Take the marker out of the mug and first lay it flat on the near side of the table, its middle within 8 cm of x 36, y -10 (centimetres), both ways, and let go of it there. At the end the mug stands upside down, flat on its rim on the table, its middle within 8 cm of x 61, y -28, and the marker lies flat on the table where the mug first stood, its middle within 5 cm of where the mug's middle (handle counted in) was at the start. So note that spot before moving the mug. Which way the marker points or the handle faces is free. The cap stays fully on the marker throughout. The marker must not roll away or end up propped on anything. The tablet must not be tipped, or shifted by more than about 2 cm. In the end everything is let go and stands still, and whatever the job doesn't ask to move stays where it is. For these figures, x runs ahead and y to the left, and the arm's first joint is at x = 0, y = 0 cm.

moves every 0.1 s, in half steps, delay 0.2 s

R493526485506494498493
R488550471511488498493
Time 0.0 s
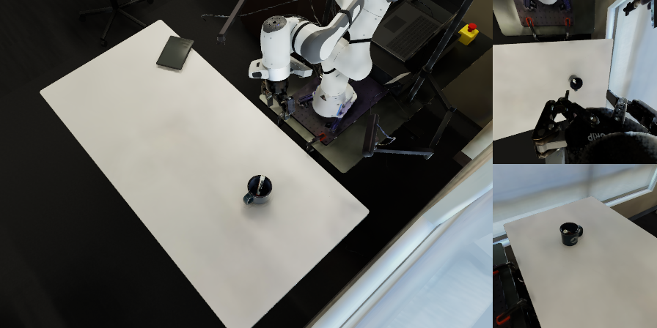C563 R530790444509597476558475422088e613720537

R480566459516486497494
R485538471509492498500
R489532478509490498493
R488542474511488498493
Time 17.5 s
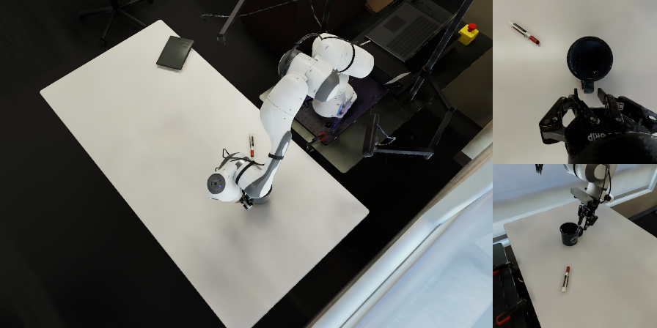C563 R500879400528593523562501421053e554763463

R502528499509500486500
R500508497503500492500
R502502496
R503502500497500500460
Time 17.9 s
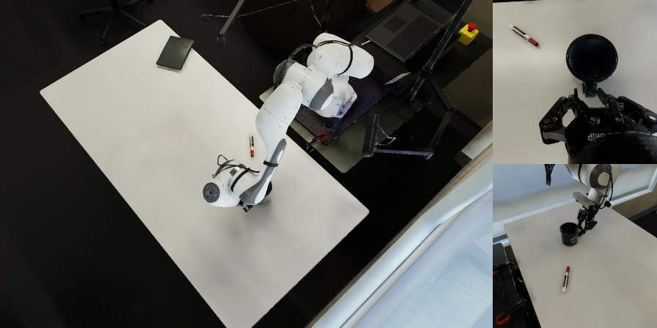C563 R502884401535589529562501421053e551770460

R503500500499500498460
R502498499499500498460
R502498499499500498460
R502500499500500500469
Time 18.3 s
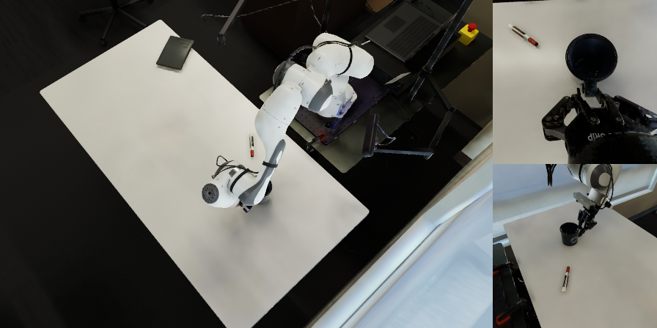C563 R502885401536589529562501421031e551771460

R500500500500500500474
R500500500500500500474
R500500500500500500474
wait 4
R500488500
R500476500
R500464500
R503458500
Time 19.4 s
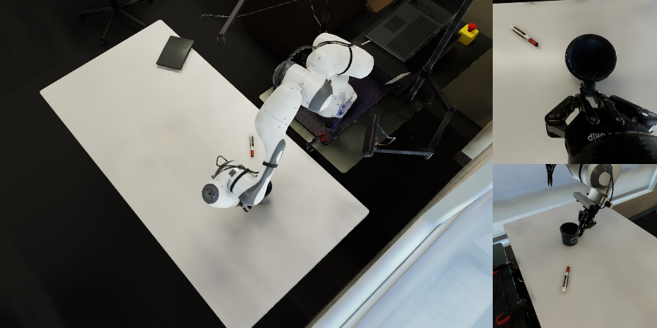C563 R501884401535589529562501422026e551770461

R504474502
R503492503
hold
hold
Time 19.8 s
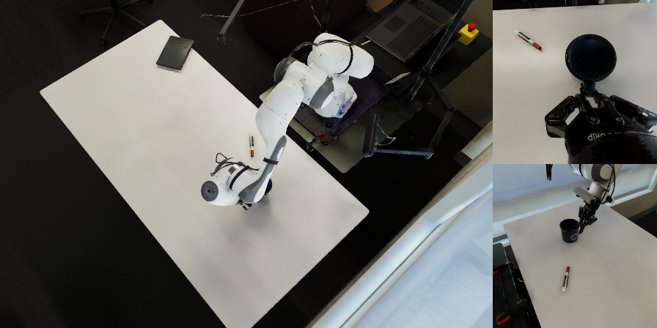C563 R502879401536589530562501422026e551768461

R502494499
R502492499
R502494499
R503496500
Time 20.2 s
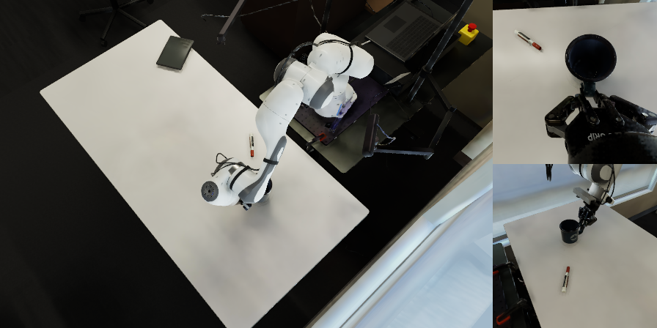C563 R502879401535589529562501422026e551768461

R503496500
R503496500
R501496502
R501496502
R501496502
R494480502494512508490
R488466505486522517490
R484458509483526523490
R488464513486526520490
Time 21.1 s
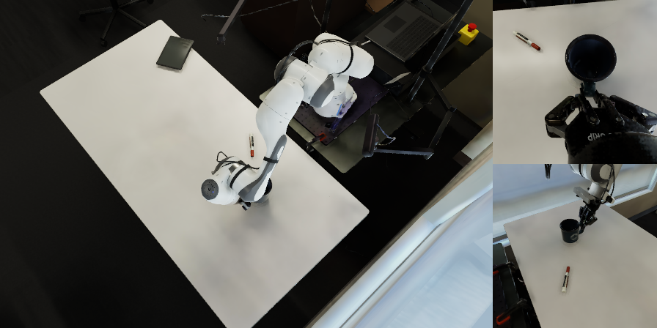C563 R499876401532592523555501417026e553762464

R481476509488526523490
R477476510487528525490
R475472514490526525490
R473472515491526523490
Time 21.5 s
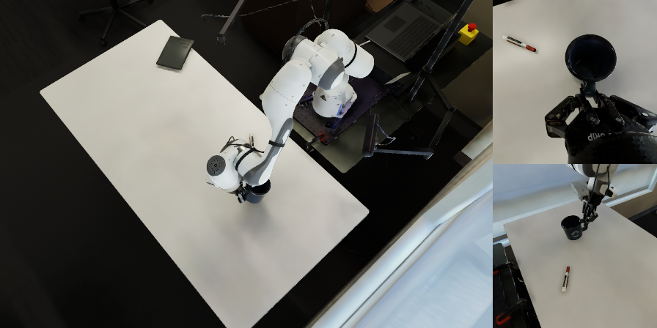C563 R495869403519598509538501407026e559748470

R468478515493526525490
R465478515494526527490
R466478516495526528490
R463478516497526527490
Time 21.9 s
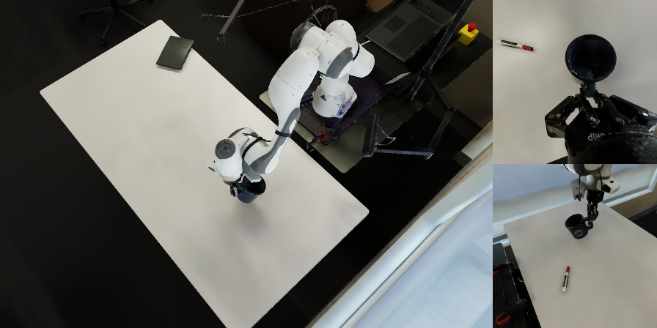C563 R489865405505600502521501402026e564741474

R462482517497526527490
R459482520500526527490
R460484519501526528490
R462484517501526528490
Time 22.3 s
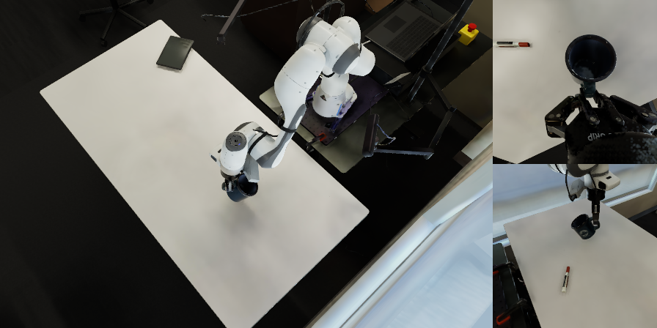C563 R480861409484599501499501400026e569738475

R459486517502526527490
R455490518505528527490
R455492515506526529490
R456492514506526529490
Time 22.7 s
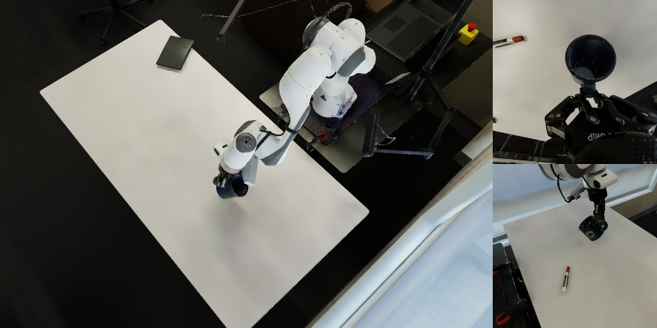C563 R473859414467594508479501402026e574739471

R458494515508526527490
R456492517510526526490
R459494514511526525490
R462496514513526524490
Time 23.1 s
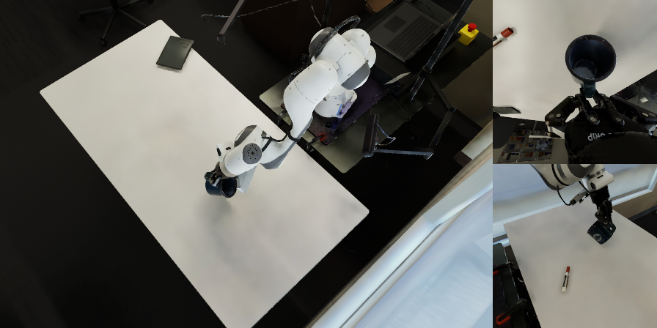C563 R465858417453585522460501408026e578745463

R462500514514526525490
R462502512514526525490
R467504510515526524490
R468502509517526522490
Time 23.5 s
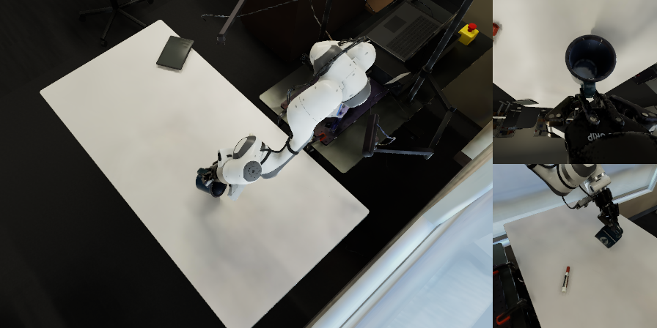C563 R458860421445574539443501418026e580756453

R470504508518526521490
R474510507519526518490
R483504502511516509490
R483502499508512509490
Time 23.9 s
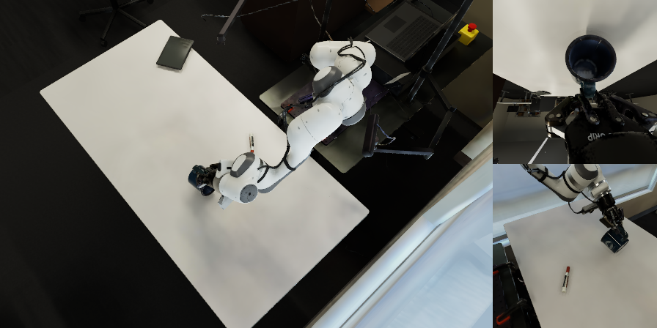C563 R454862423445559559428501431026e579770446

R489500502509514511490
R488506505515516511490
R489510496509508508490
R492502497
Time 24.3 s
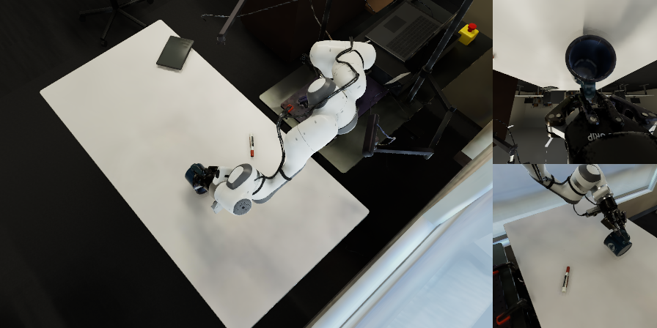C563 R452865424448551568421501439026e576780444

R497498497
R500508500
R500512500
R497504500
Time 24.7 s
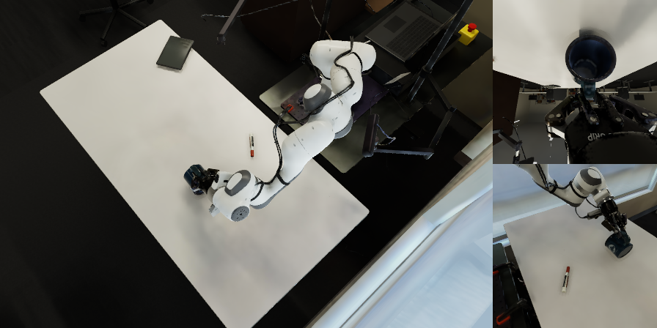C563 R451866424448550569420501440026e574785444

R496498498
R497498497
R497498497
R497498497
R496498498
R496498498
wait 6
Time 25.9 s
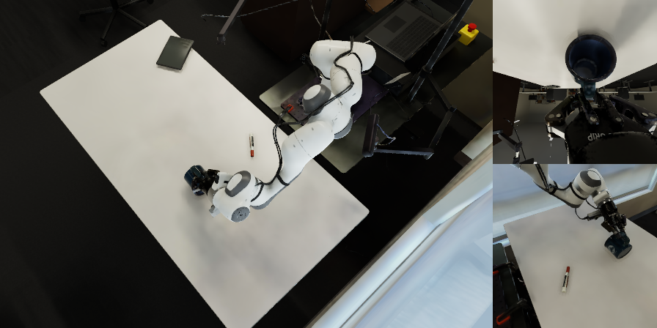C563 R451867424448550569420501440026e573786444

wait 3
R500500500500500500514
R500500500500500500514
R500500500500500500514
R503504500499502498507
R504508502
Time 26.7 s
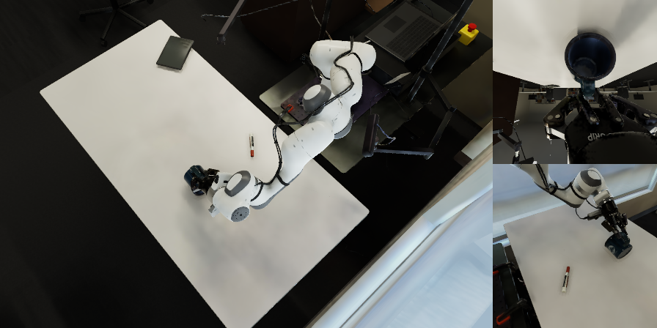C563 R450866424447549569420500439040e573786444

R502504499
R500504500
R502504499
R500504500
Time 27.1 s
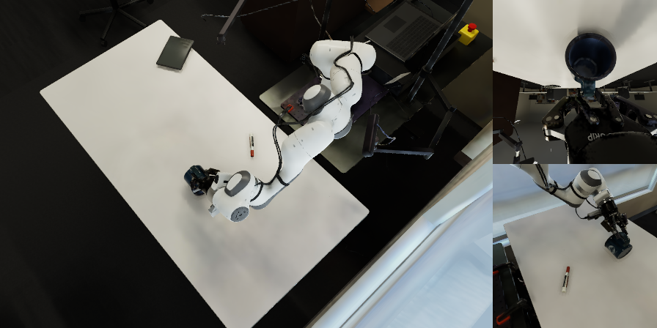C563 R450866424448550570420500440040e573784444

R500504500
R500504500
R501506502486500491500
R501508502474500480500
R498500504466500474500
R498500504468500475500
R501510502468498478500
R503512500468498478500
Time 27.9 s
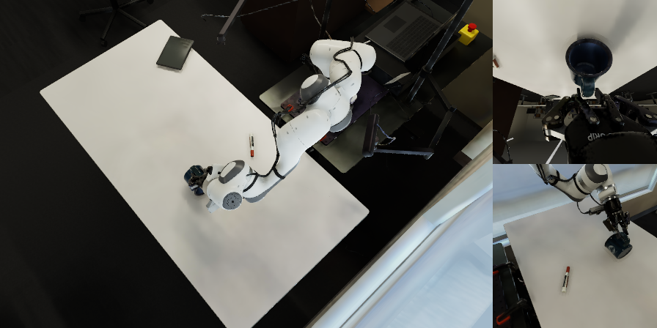C563 R450866424458570558420501440040e569774448

R501504502468500475500
R500502500468500475500
R500506500468500475500
R503508500468500478500
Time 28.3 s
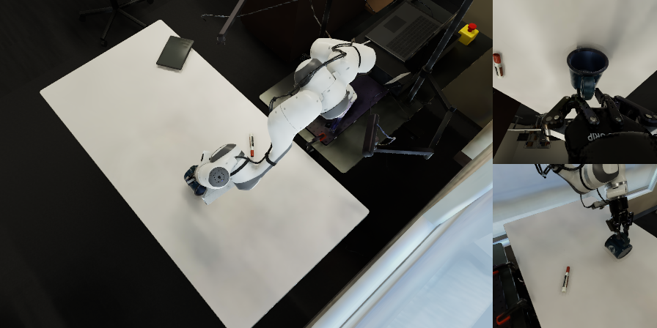C563 R450867424471587540420501440040e564764455

R503504497468500478500
R503502497466498476500
R503504497468498475500
R500502500468500475500
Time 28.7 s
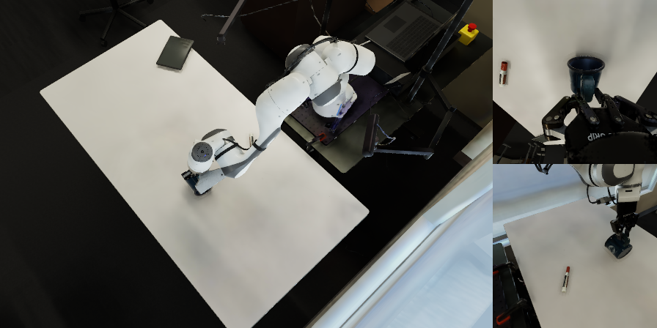C563 R450868424485597521420500440040e557758463

R502502496469500477500
R503500495468500478500
R503500497466500476500
R503500497468498475500
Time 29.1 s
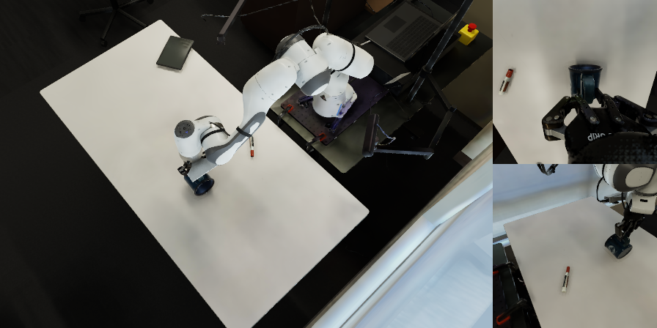C563 R450868425504600496420500440040e548756473

R499498498469498477500
R498500494469500477500
R499500493468500478500
R499498496466500476500
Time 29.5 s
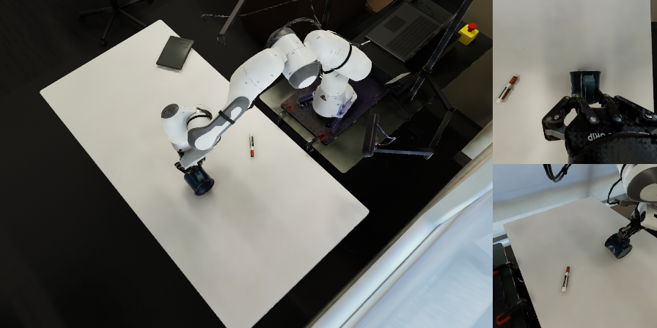C563 R451868425521594473420501440040e539758481

R499498498468500475500
R499498498469500477500
R496500495481500487500
R499498493495500497500
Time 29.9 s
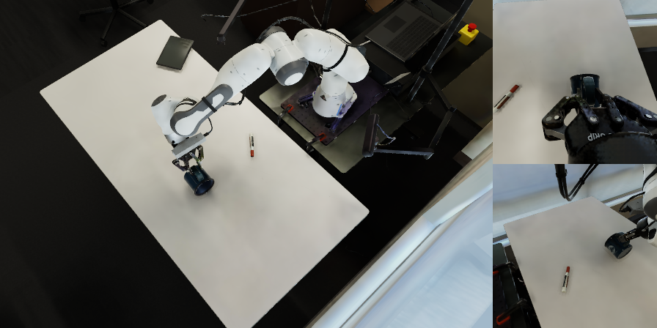C563 R450868425536580453420501440040e532764488

R504496489
R503498495
R498500504
hold
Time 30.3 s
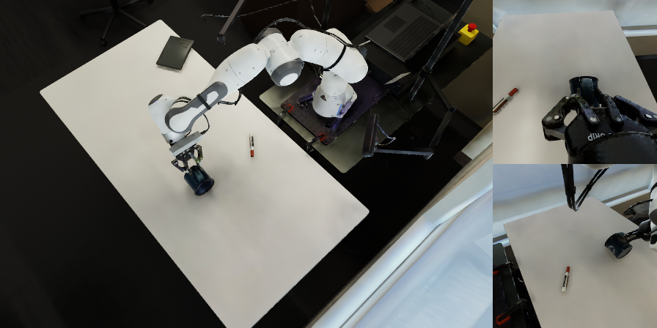C563 R450868424537579451420500440040e530767490

hold
hold
hold
hold
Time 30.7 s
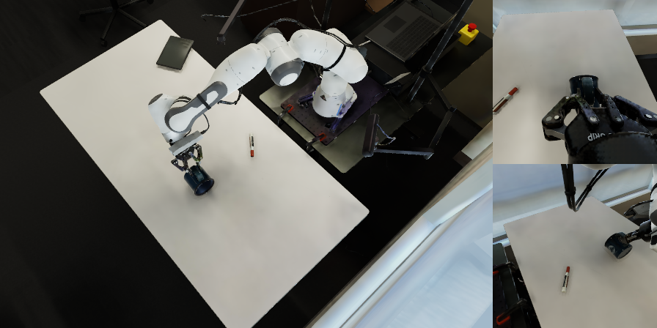C563 R450868424537579451420500440040e530767490

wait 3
R501500502500500500460
R502502499500500500460
R500488506512500511463
R498472513524502519473
R497464518532504525474
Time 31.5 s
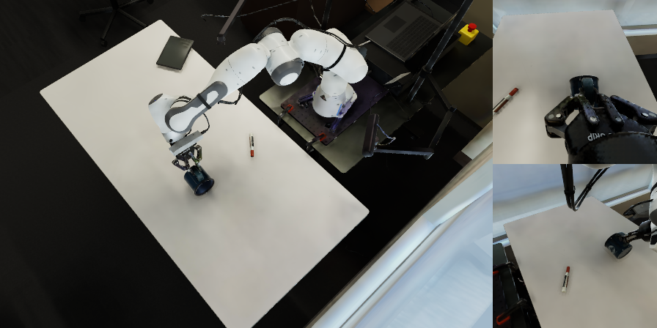C563 R450868425536580452420500440026e532764489

R503468516530504522474
R495484528530502522474
R495486531531502521490
R495482528530504522490
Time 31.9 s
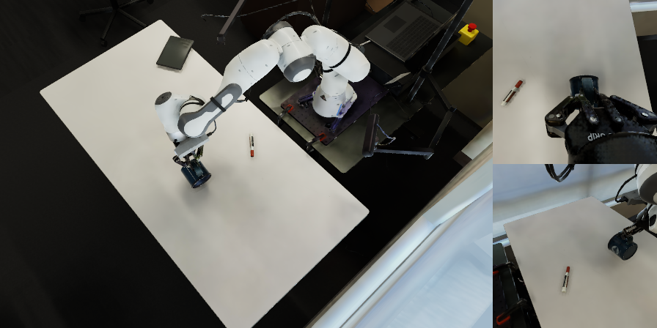C563 R450862429520594472419500442026e540754484

R495484528530504522490
R495494534530504522490
R493496535532502522490
R493498535532502522490
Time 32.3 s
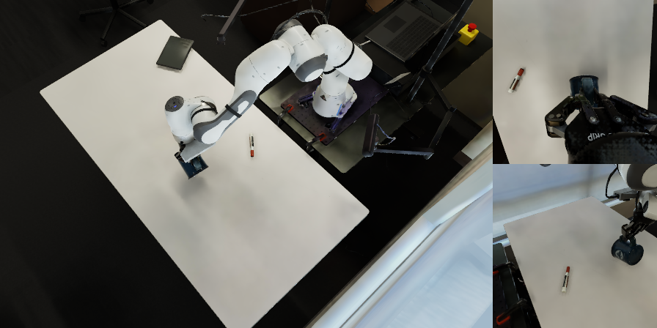C563 R449861435505600493417500444026e548749480

R493500535532504522490
R492506536530504522490
R489510536531502523490
R489514533532502522490
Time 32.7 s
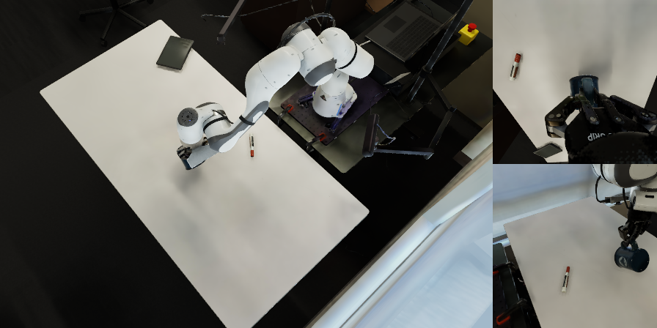C563 R448861441492599513416501445026e554748474

R489514533532504522490
R489518533531504521490
R489520533532502522490
R489524530532502522490
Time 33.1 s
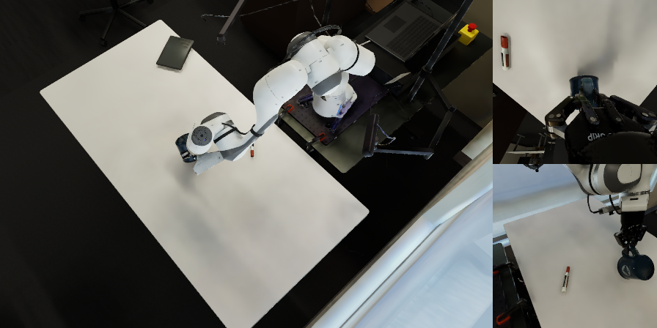C563 R447866449478590537415501447026e559753465

R490526525532502522490
R488528523534502521490
R487526522534502521490
R491512511520502514490
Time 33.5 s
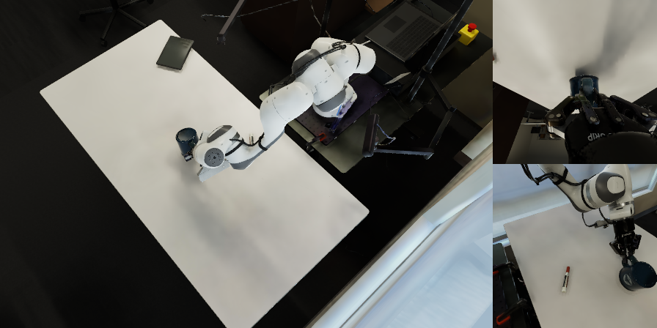C563 R446874456466575557414501448026e563763456

R492508507515502511490
R491504508514502509490
R491512508518502511490
R496516501516500510490
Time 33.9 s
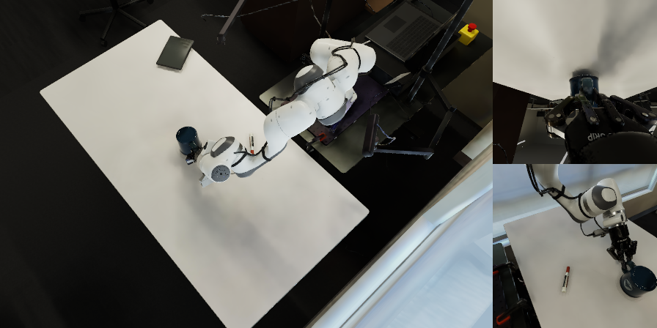C563 R445878458462564567413501450026e566773450

R494498502511500506490
R493492501505500503490
R493498501
R494506500
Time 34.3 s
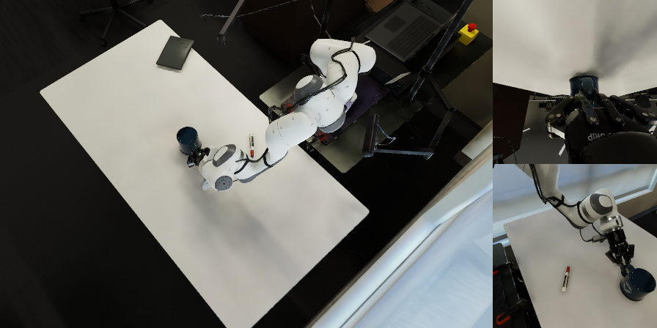C563 R445882459460558571413501450026e566780448

R496508498
R496506498
R496504498
R496502498
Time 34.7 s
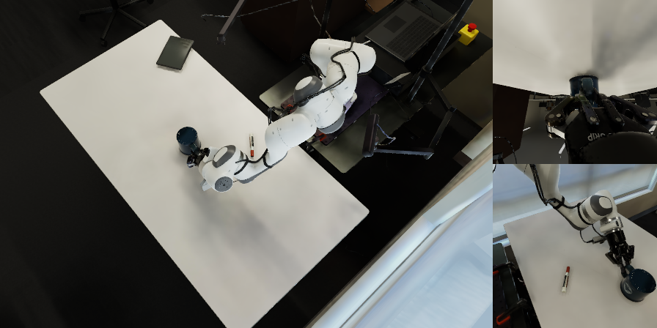C563 R445883459459557571413501450026e566781447

hold
hold
hold
R499500498500500500522
R499500498500500500522
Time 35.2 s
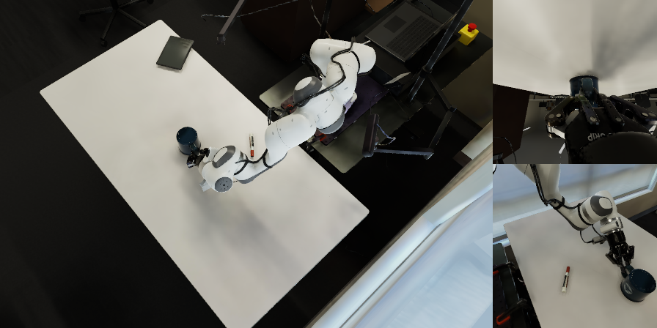C563 R445884459459557571413501450026e566782447

R500500500500500500522
R500500500500500500515
R500500500500500500506
hold
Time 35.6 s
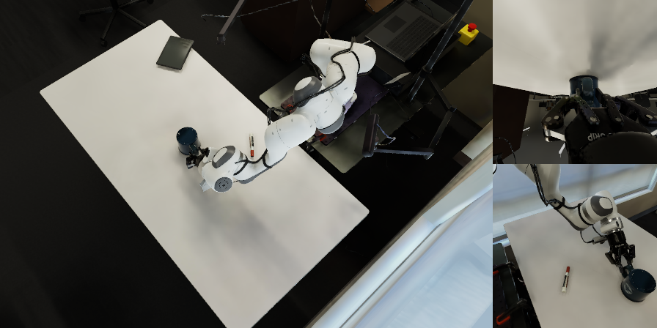C563 R445884459459557571413501450048e565782447

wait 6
R515480481498500501500
R532462461497502500500
R553454467489506496500
R559458489482510494500
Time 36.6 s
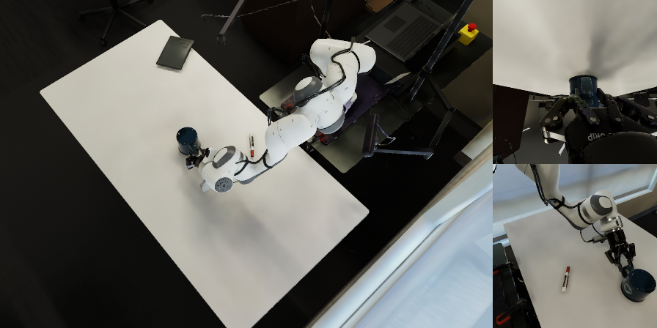C563 R447881455459558570413500450048e567778448

R557468517473512494500
R562470520469514492500
R545482512482508494500
R542484514482508494500
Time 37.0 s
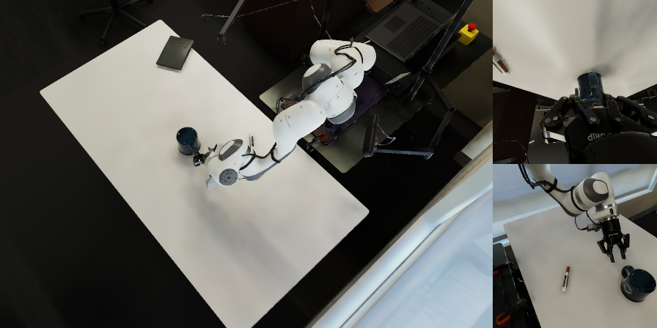C563 R459873454468571563409496459048e573764451

R550490518476512494500
R547486517479510494500
R550482520479508494500
R557496520476512494500
